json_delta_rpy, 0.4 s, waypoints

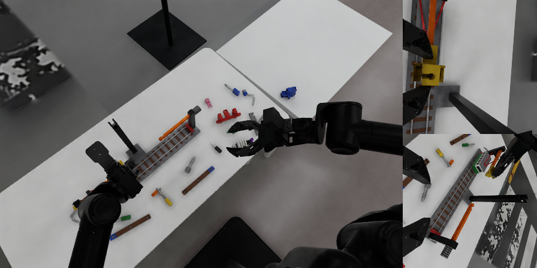R 400 -274 270, 64 51 -57, 61 -79 -1, 55. L 612 55 178, 52 -1 -85, -1 -100 1, 38. Camera 242 6 1053, 28 -27 -92, -69 -72 0

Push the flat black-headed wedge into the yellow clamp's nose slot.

{"right": {"position": {"x": 0.1, "y": 0.0, "z": 0.0}, "rotation": {"roll": 0.0, "pitch": 0.0, "yaw": -0.1}}, "left": {"position": {"x": -18.5, "y": -0.2, "z": 30.1}, "rotation": {"roll": -0.1, "pitch": -0.1, "yaw": -0.1}}}
